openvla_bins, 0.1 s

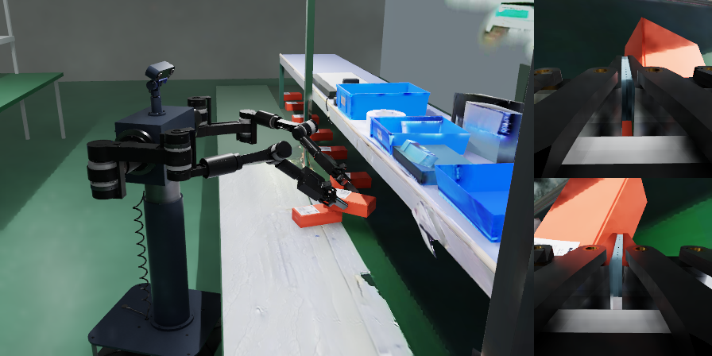R 286 102 1950, 79 52 34, -14 69 -71, 0. L 348 55 2043, 63 69 -35, -42 -7 -91, 0. Base. Camera 873, 0 -94 -34

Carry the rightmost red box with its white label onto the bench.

128 128 128 128 128 128 0 128 128 128 128 129 128 0 128 128 127
